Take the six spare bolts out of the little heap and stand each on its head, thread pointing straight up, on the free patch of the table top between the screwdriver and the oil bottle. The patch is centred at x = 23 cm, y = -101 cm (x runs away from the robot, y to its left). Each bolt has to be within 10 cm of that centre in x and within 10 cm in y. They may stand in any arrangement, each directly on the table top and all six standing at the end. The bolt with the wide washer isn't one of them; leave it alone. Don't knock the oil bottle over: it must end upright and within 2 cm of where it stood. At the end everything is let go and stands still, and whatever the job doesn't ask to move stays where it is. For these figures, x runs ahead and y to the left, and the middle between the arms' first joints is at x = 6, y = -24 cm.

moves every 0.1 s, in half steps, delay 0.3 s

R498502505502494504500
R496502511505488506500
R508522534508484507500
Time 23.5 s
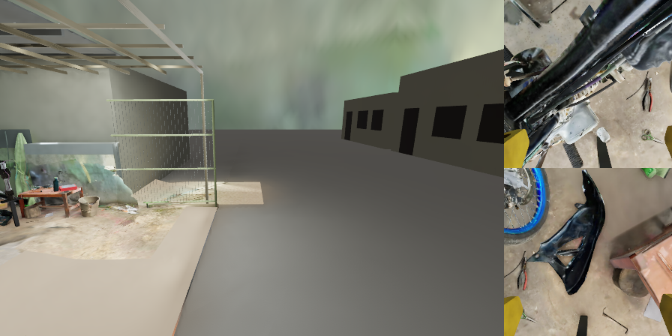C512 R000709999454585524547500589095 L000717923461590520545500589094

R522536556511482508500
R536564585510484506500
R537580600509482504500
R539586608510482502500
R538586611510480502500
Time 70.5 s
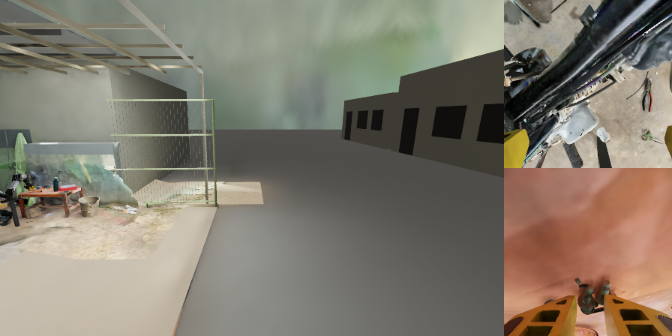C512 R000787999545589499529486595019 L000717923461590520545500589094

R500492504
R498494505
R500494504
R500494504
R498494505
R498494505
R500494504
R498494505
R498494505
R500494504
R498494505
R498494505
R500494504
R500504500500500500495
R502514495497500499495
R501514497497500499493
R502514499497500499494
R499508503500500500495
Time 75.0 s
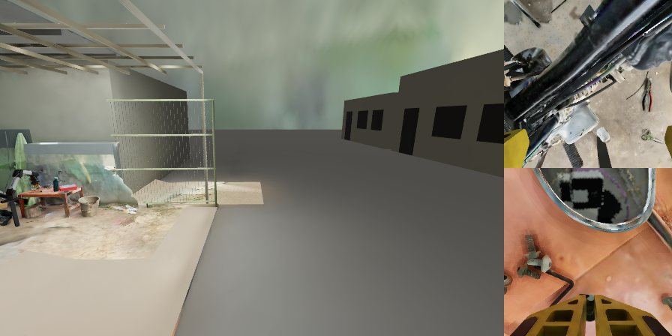C512 R000775999491596527558483579005 L000717923461590520545500589094

R574372593610514570500
R577394582607516565500
R581416571604516559500
R570462554587516548500
R565516535568518542500
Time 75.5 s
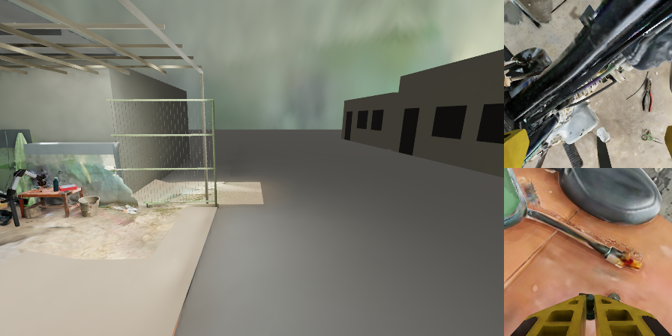C512 R000773999464563569581484557005 L000717923461590520545500589094

R540534518544512529500
R522518512529508517500
R506478517523500506500
R501486511514500502500
R495498507509498500500
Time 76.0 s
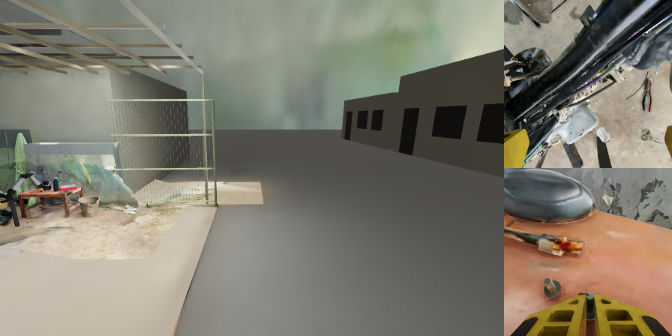C512 R000785999464533587591494540005 L000717923461590520545500589094

R494504505506498499500
R499502507502500499500
R503504510497502499500
R503504510
R503504510
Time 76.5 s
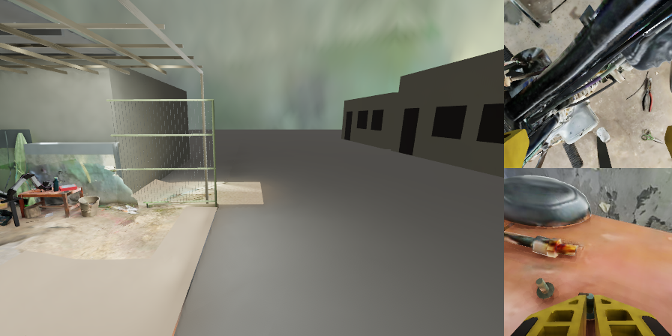C512 R000786999463530588591494540005 L000717923461590520545500589094

R504504507
R504504507
R503504505
R503504505
R503504505
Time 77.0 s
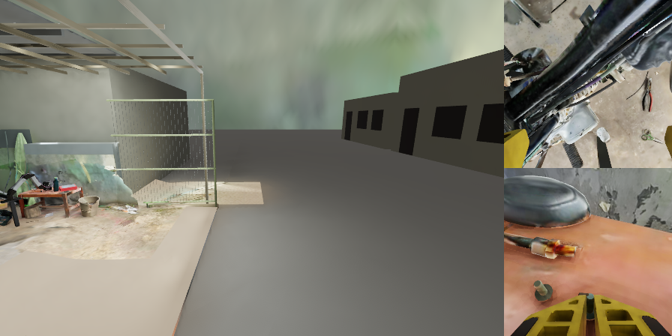C512 R000786999463531588591494540005 L000717923461590520545500589094

R503504505
R503504505
R502504504
R504502503
R503502501
hold
